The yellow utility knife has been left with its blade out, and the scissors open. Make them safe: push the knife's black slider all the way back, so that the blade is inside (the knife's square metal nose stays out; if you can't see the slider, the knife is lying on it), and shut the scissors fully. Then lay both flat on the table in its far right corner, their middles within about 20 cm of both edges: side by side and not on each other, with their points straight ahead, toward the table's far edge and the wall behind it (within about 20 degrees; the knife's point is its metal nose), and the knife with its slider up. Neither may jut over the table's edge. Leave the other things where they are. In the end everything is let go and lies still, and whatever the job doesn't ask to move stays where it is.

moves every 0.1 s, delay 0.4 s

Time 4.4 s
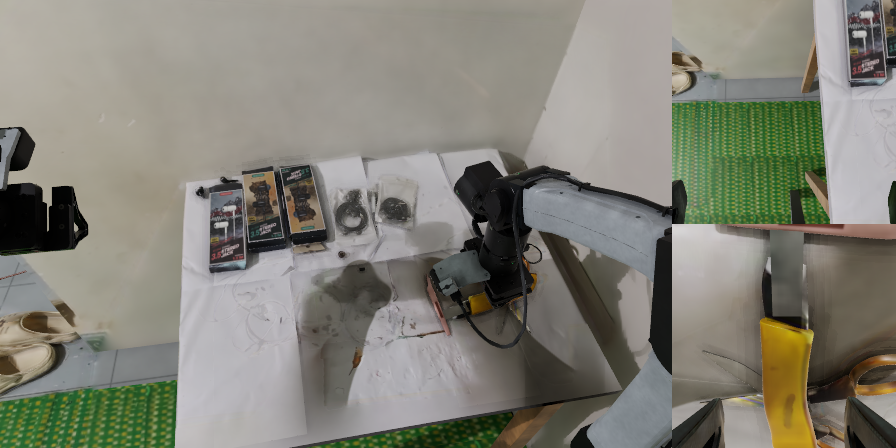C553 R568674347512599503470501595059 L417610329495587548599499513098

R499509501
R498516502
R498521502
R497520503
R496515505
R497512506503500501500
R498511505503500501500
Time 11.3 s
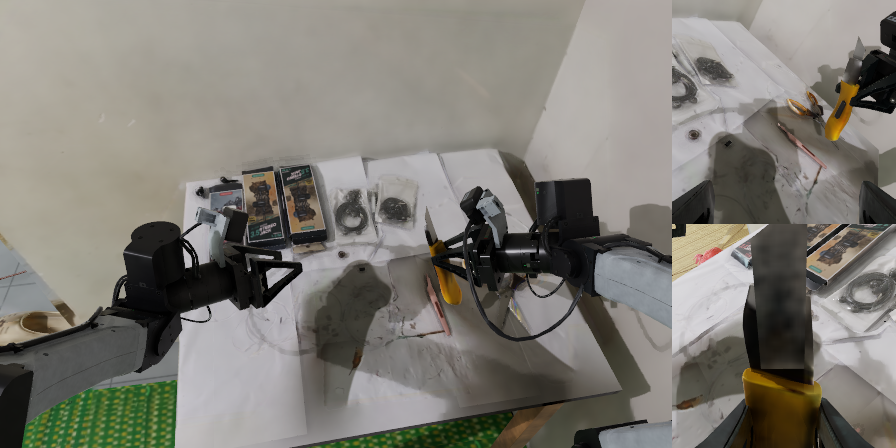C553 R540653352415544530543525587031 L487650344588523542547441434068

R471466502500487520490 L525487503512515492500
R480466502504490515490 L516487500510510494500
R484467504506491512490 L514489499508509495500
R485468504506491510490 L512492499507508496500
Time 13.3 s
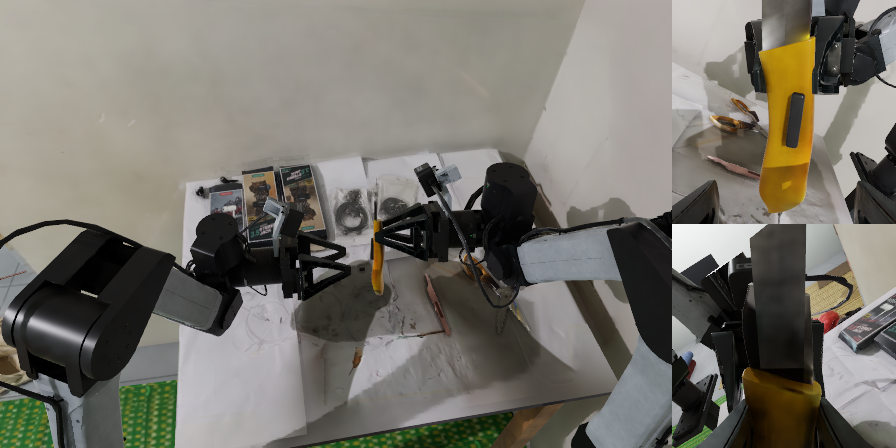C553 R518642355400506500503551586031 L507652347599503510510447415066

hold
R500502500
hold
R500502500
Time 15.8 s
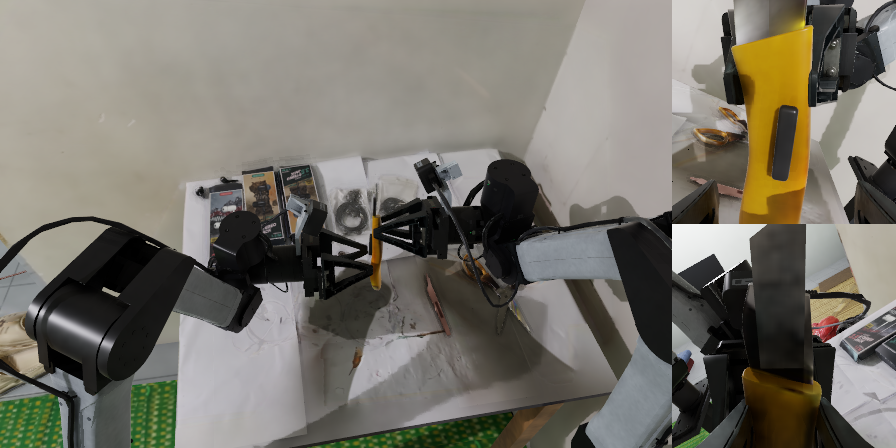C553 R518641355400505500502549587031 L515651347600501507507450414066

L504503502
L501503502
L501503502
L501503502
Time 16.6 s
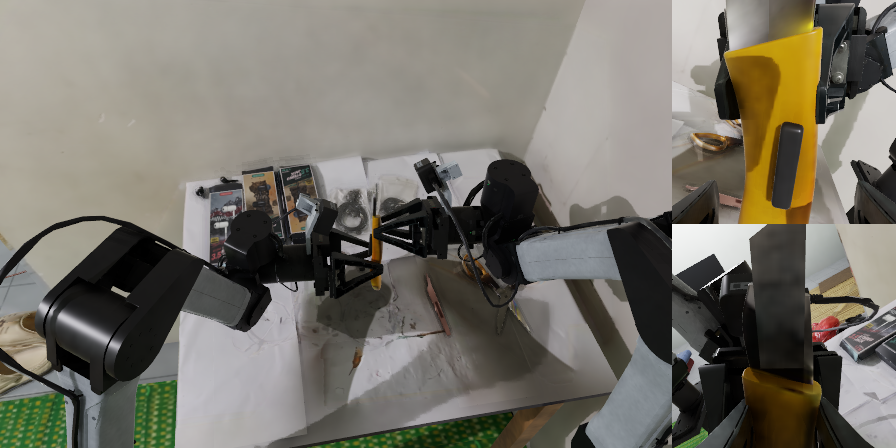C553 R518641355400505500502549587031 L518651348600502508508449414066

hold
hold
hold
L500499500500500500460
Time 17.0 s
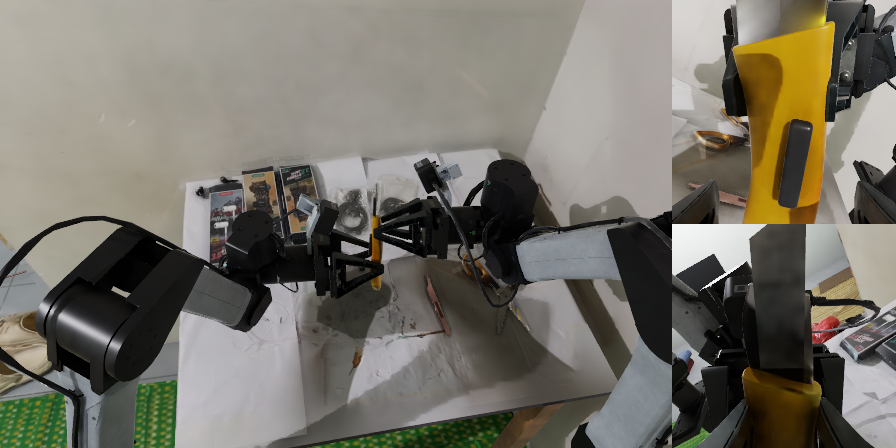C553 R518641355400505500502549587031 L519652348600502509509449415066

L500499500500500500460
L500499500500500500460
L500499499500500500466
L500499499500500500466
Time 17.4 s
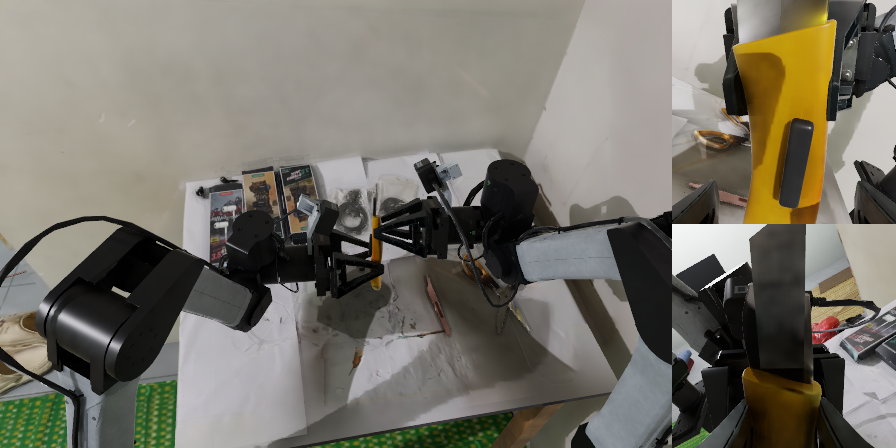C553 R518641355400505500502549587031 L519652348600503509509449415047

L500499499500500500466
hold
hold
hold
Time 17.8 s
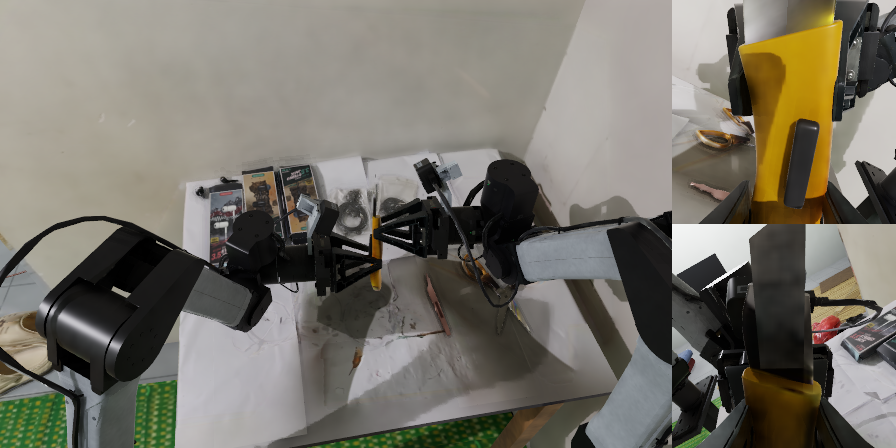C553 R518641355400505499502549587031 L519652348600503509509449415034

hold
R500500501500500500526
R500500500500500500526
R500500500500500500522
L499498500
L499497500
L499497500
R515499501 L499497500
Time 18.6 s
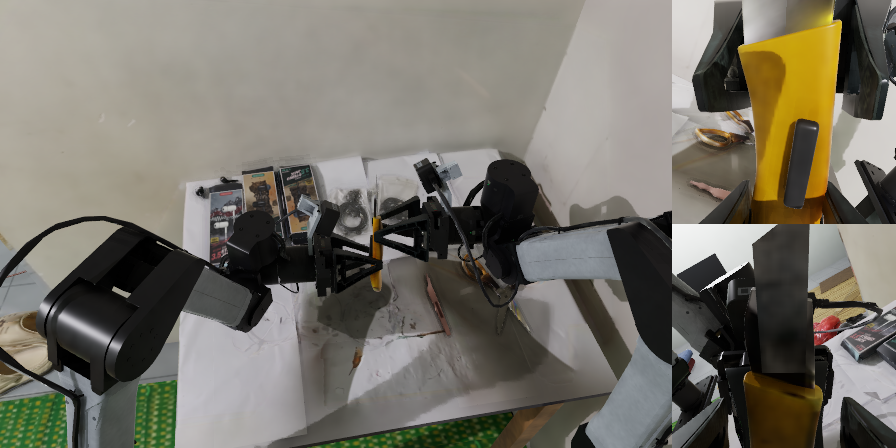C553 R518641355400505499502549587055 L519652348600503509509448415034

R530498501 L499497500
R542498500 L499497500
R543496498496505497500 L499498500
R536493494493508495500 L499498500
R530494492490512492507 L496503494497496505490
R529499494487514490507 L493508488493492511490
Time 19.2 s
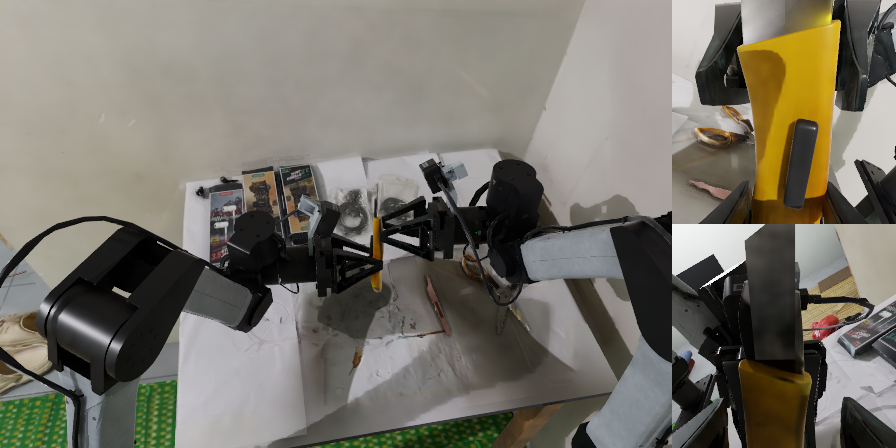C553 R524643357400506502504551586055 L519653348600503509509448415034

R529508496484517488507 L492512483491490518490
R532513499482518487500 L494518483491490522490
R531514499482518486505 L493527484490491526490
R531512499483517485500 L490537484488491530490
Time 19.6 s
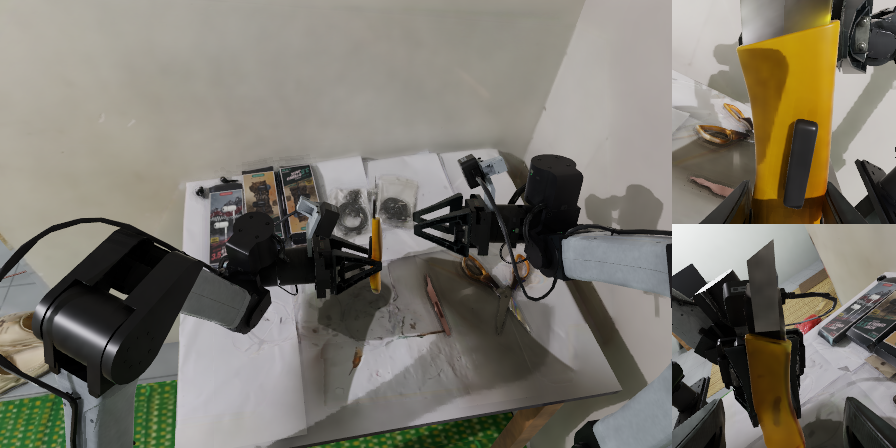C553 R535639356401511512517555582062 L517652346599507512514446417034

R531509501485517484505 L488542483488493532490
R531507501486516484500 L488541483489495533490
R531509500486515483505 L489536485491498533490
R531511499486515482500 L489530487493500532490
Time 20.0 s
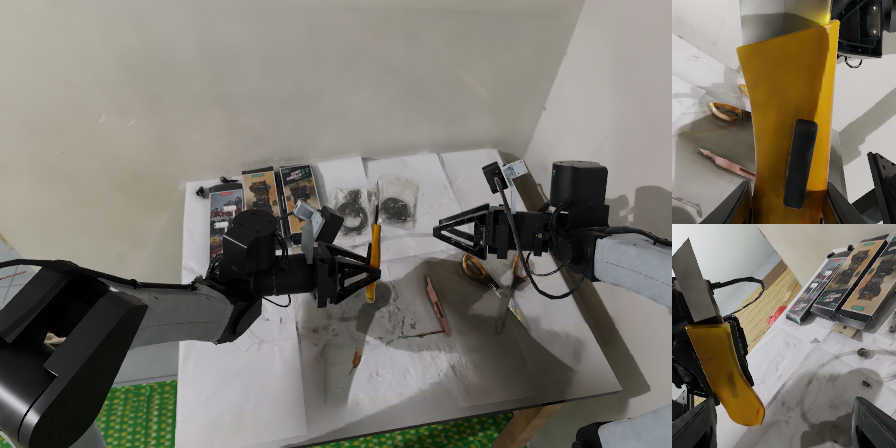C553 R543643356407525526536564568067 L516650341595522520530447421034

R530512499486514481505 L489528487494502532490
R530512498487514481500 L488527487494503532490
R531512499487513480505 L488527487495504532490
R531513499486512480500 L488530488494506532490
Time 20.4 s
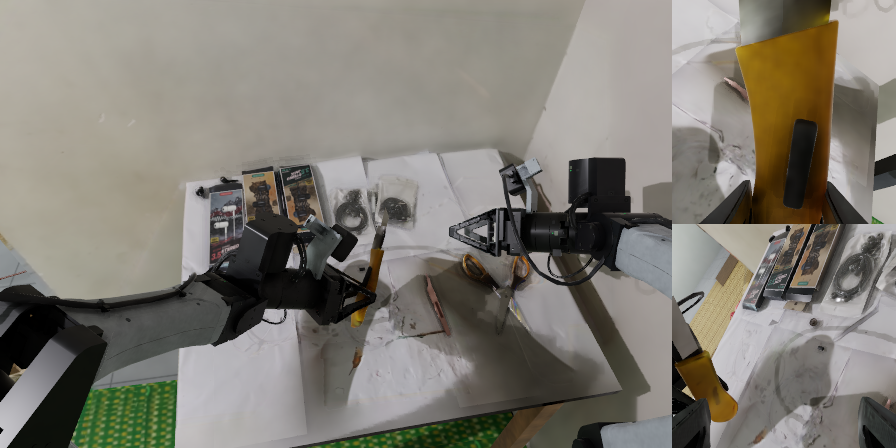C553 R552646357417544535556565551073 L514659336583551522549452427034

R531514500486511480505 L488535488493507533490
R531518500485511479500 L487538488492508533490
R530522498484510479505 L487535489493509533490
R529522497483509479500 L487532489493510532490
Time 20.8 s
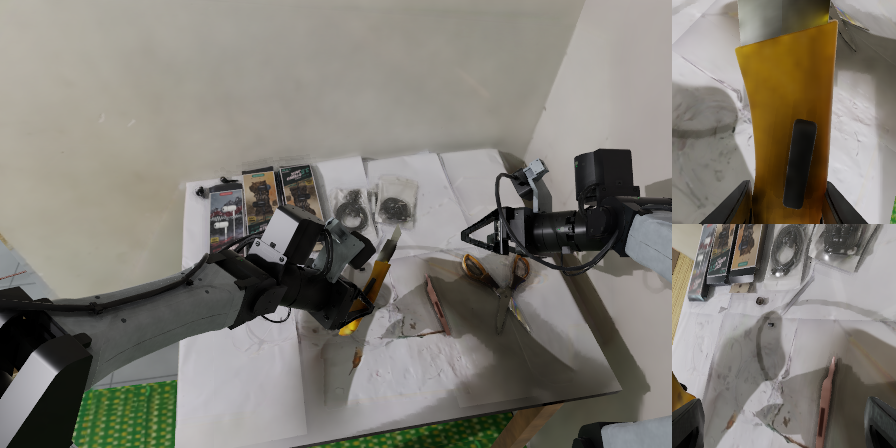C553 R560651358432563538573559533079 L513661334567572520559465427033

R527521497483509479505 L487530491493512531490
R526522497483508478500 L486530490493512531490
R523523496483507478505 L485529490492513531490
R522524495482506478500 L484529489492514532490
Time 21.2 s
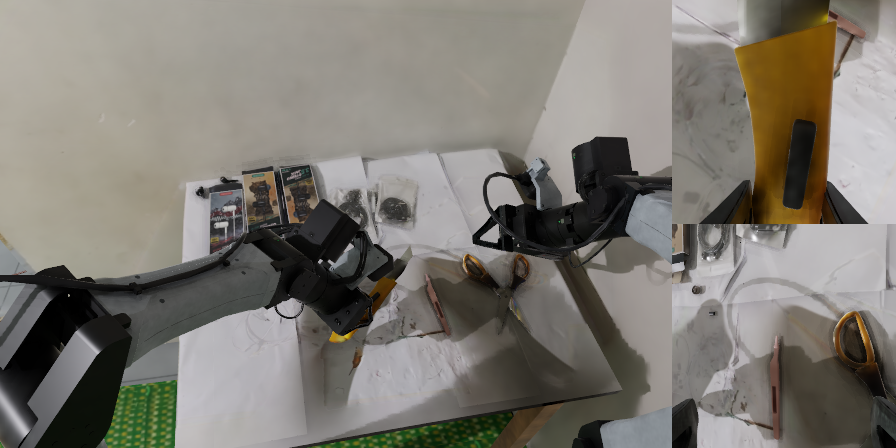C553 R569656359450580533587546518085 L513668333545588513561480423033

R519524495483506479505 L484528489492513529490
R516521494484505480500 L483526489492511525490
R513515494487504484500 L482522488492509520490
R510511494490503488500 L484519490493506514490
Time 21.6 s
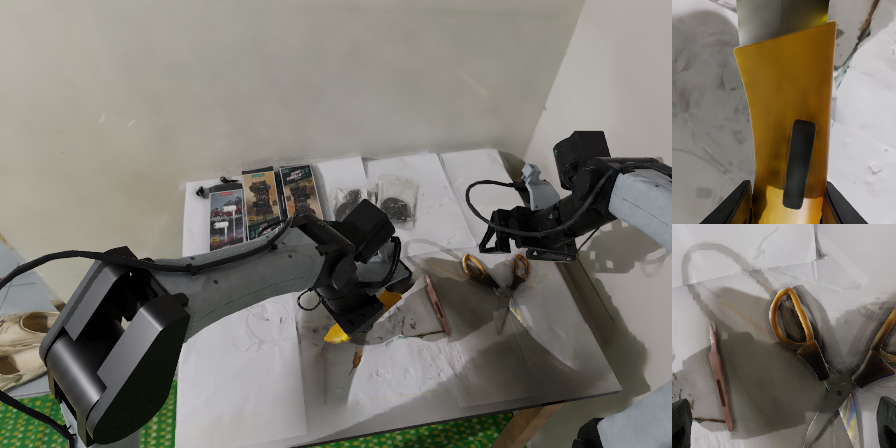C553 R575664359471593522596529506091 L513674333523597508556494417033

R508508495492503491500 L487517491494504510490
R506508495494503493500 L491516491495502508490
R504507496494502494500 L492517491495502507490
R504506497495502495500 L492518491494501507490
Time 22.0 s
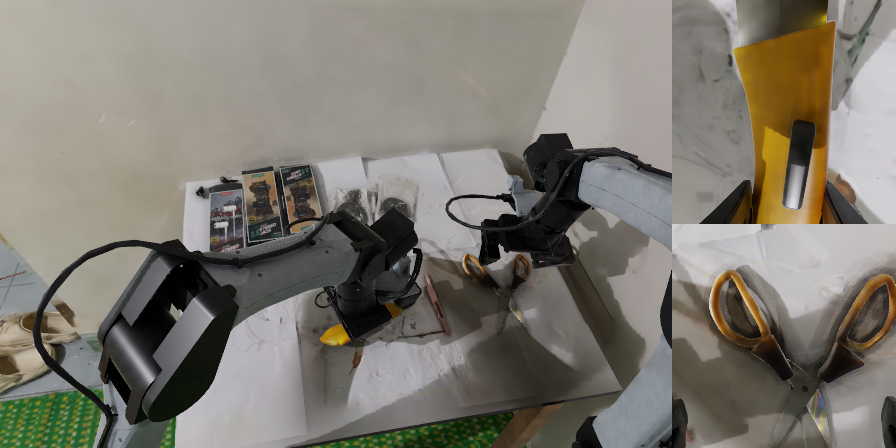C553 R579672358489599507599511501095 L512679333505600504547501412033

R503506497495502495500 L492520490494501507490
R503506497495502495500 L491521490494501507490
R502503497496501496500 L492519490494501506490
R502501498497501497500 L492518490494501506490
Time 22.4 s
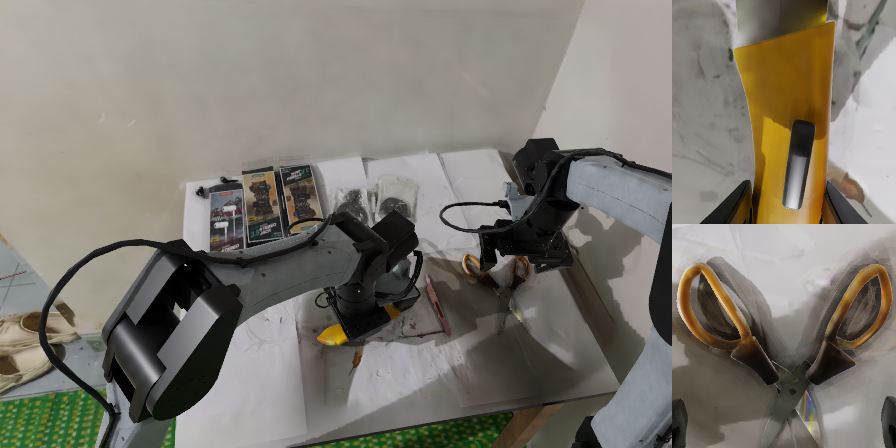C553 R580676358495600502600505499095 L512679333504600505546502411033

R502498498498501498500 L492517490494501506490
R502497498 L491517489494501506490
R501497498 L491517489494501506490
R501497498 L491517489494501507490
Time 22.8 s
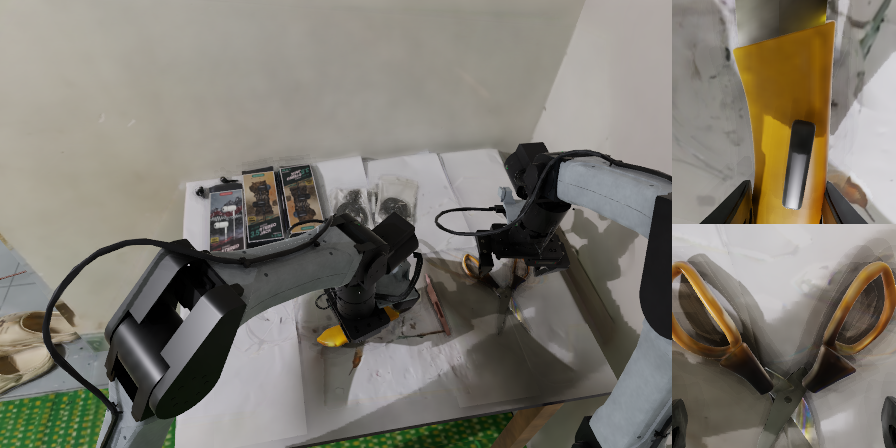C553 R580678358499600500600501499095 L512680333503600504546502411033

R501498498 L492514490494501506490
R501500497 L494508493496501504490
R500500497 L495502495497501502490
L495502496497500502490
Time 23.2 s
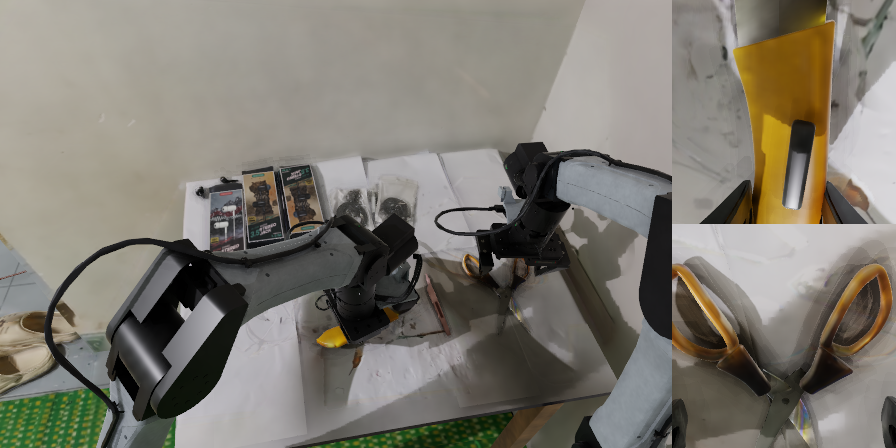C553 R580678358500600500600500499095 L511682333502600504546502411033

L495502496497500502490
L496502496498500502490
L496502496
L497502497
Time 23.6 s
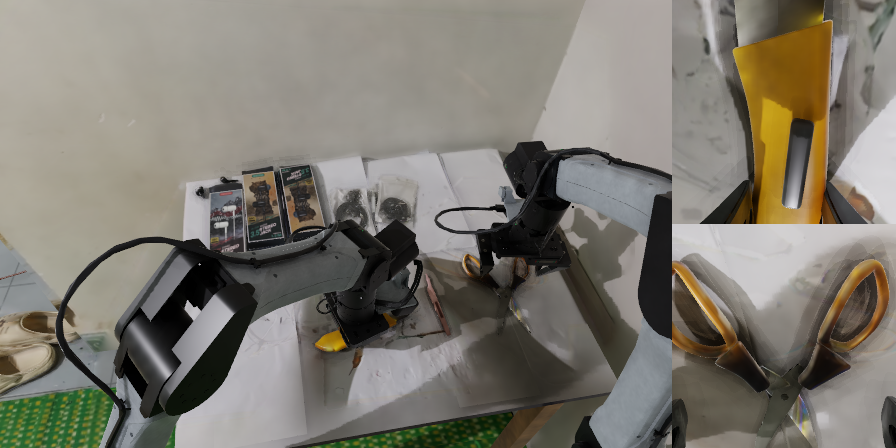C553 R581677357500600499600500498095 L511684332500600502545502411033

L498502498
L498502498
L498502498
L498502498
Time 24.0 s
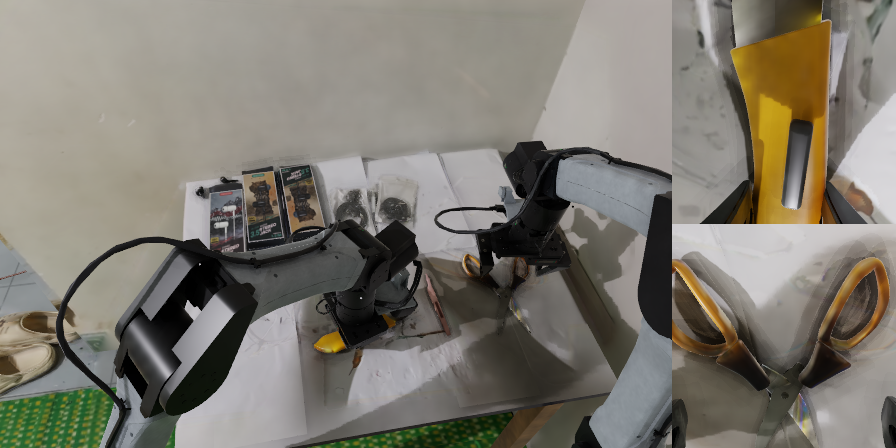C553 R580677357500600499600500498095 L510684331499600501545502411033

L498502498
L498502498
L498502498
L498502498
L498501498
L498502498499500501520
L498502498499500501520
L498501498499500501518
L506495505502500497500
L506496506502500497500
L506496506502500497500
R500505499 L505480505502500497500
R499509499 L505466505502500497500
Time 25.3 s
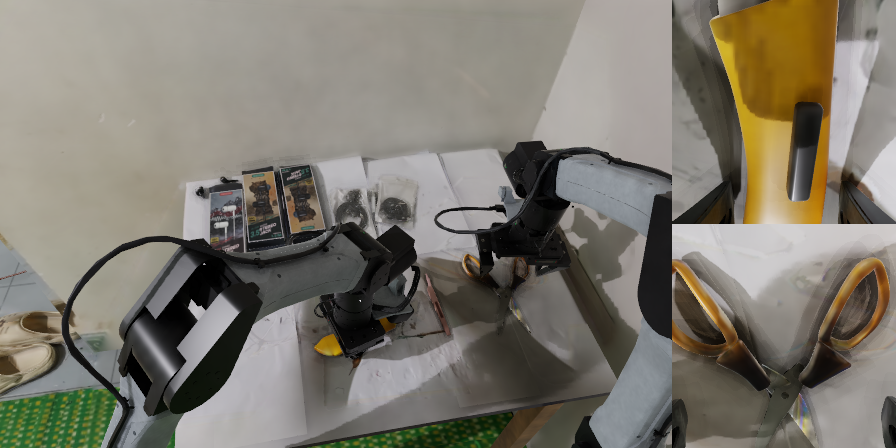C553 R580677357500600499600500498095 L508686330495600498545500411051

R499513497 L506451507503500496500
R499514496 L510454510505500495500
R500516494 L503450509507496493506
R500515495 L495446507508491491506
R500516495 L490438508510487489500
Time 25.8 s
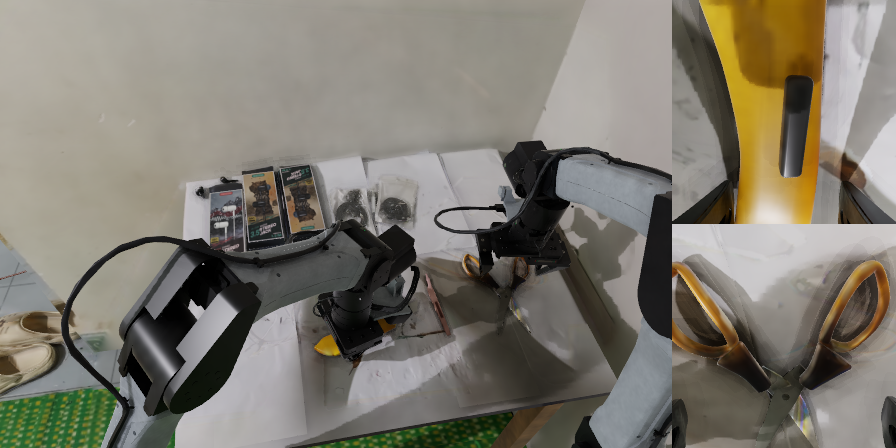C553 R580677358500600499600500498095 L507683328493600495545499411051

R500514495 L493447510510488489500
R500513496 L485456509510487490505
R501512496 L477465507509486491505
R501512496 L469465507510484490500
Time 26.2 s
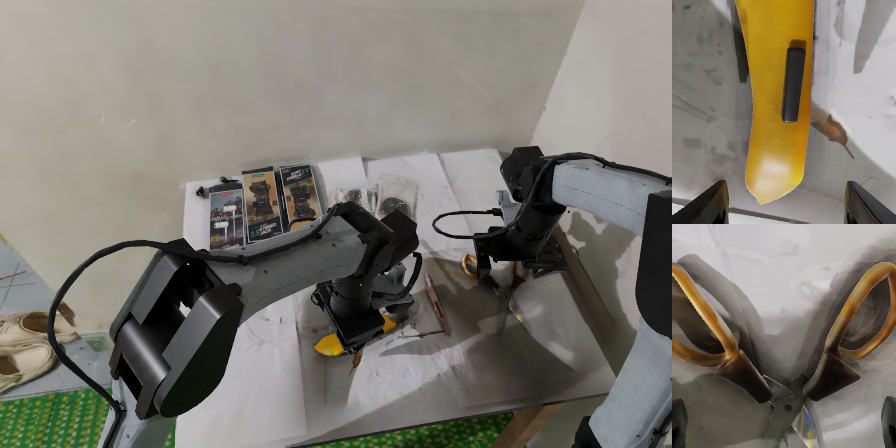C553 R580680358500600499600500499095 L505671328495600496549499413057

R501511495 L481466511511487490500
R501511495 L482466513513488489506
R501511495 L479470513513487489506
R501512495 L470471511513486489500
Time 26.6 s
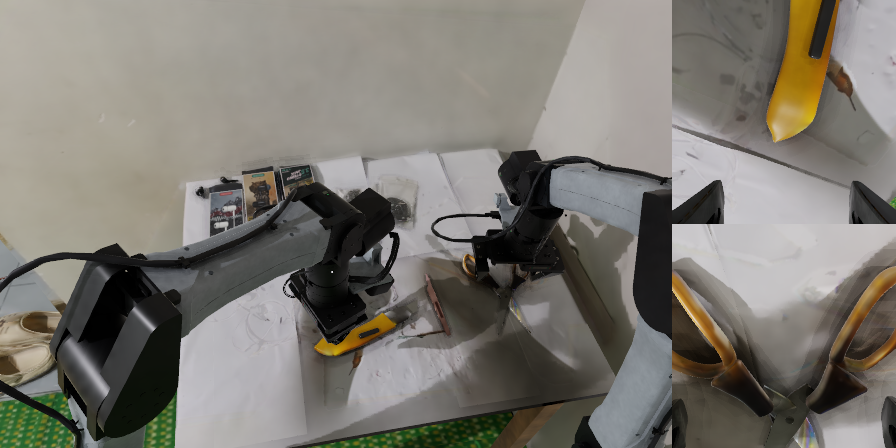C553 R580682358500600500600500499095 L498664327497600498558500419061

R501511494 L478472515513488490500
R501511495 L480470516515488490506
R501510497 L478472515515488490506
R501510498 L470471512515486491500
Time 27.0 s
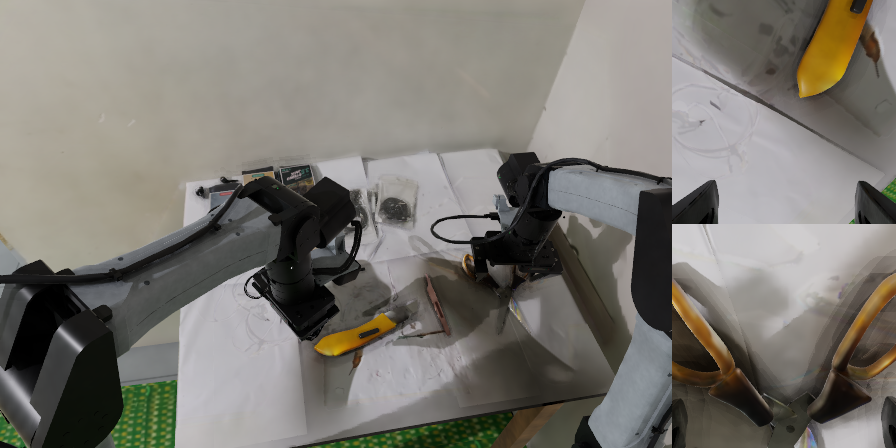C553 R580684358500600500600500499095 L487659326501600501568500427066

R501509497 L476472515515488491500
R501507497 L477471515516488492505
R501505498 L474473514515488493505
R501505497 L467472513516486493500
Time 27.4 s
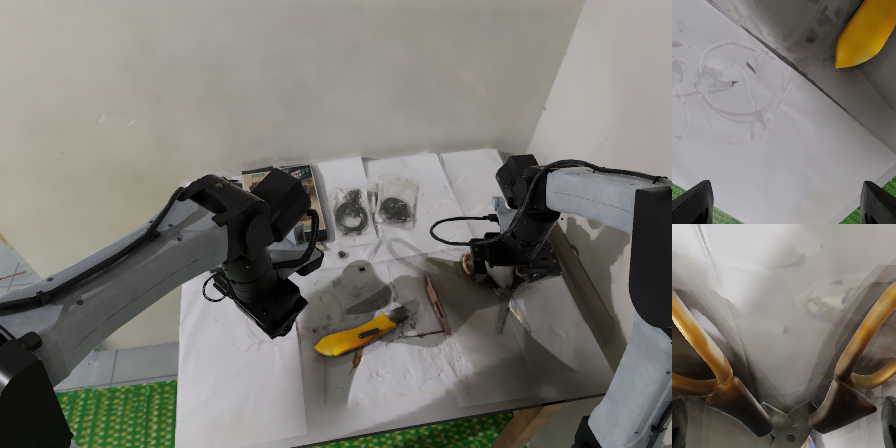C553 R580685358500600499600500499095 L476654326504600506577501436072

R501505497 L475473514515489493500
R501505497 L475473513516489494506
R501505497 L472473512516489495506
R501505497 L465472511516487495500
